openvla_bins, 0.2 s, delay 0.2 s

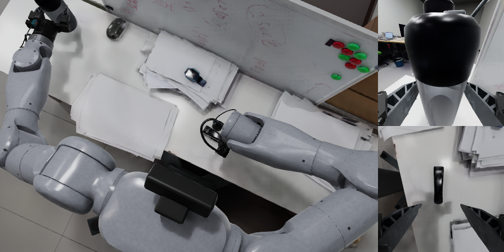R 135 41 1052, 0 10 100, 53 -84 8, 82. L -458 -408 1071, 10 -90 43, 99 10 -2, 74. Camera 1148, 0 -16 -99

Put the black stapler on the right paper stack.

123 127 131 125 128 129 255 128 128 128 128 128 128 188
